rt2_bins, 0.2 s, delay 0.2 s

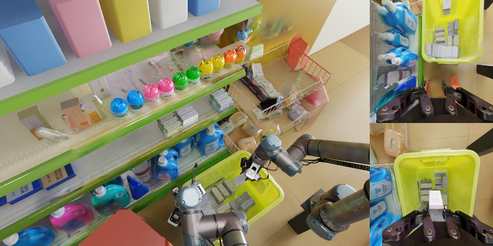R 348 -75 410, 2 23 -97, -100 7 -1, 34. L 388 311 514, 25 0 -97, -97 0 -25, 46. Camera 111 465 1584, 49 -32 -81, -54 -84 0

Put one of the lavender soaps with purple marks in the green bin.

0 120 127 85 125 130 132 255 128 128 128 128 128 128 121
